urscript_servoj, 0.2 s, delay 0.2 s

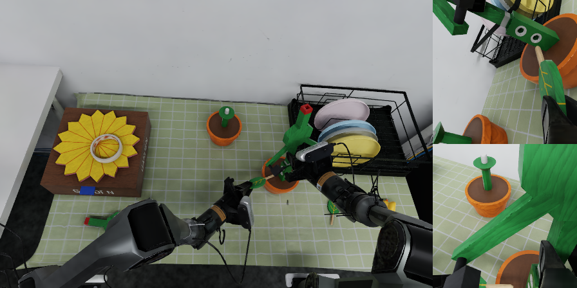R joints -16 91 -25 -59 -40 26, 351 -279 197, 78 35 -53, 42 -91 1, 16. L joints -65 139 -62 -21 -61 59, 287 -164 102, 68 -69 -25, -55 -25 -80, 6. Camera 5 -2 893, 47 -7 -88, -1 -100 8
servoj([-0.2820, 1.5868, -0.4388, -1.0250, -0.7050, 0.4601]) # right
rq_move(214) # right
servoj([-1.1377, 2.4291, -1.0770, -0.3723, -1.0694, 1.0233]) # left
rq_move(239) # left

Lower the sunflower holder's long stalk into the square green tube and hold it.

servoj([-0.2820, 1.5878, -0.4368, -1.0247, -0.7088, 0.4575]) # right
rq_move(255) # right
servoj([-1.1378, 2.4332, -1.1213, -0.3852, -1.0192, 1.0187]) # left
rq_move(255) # left
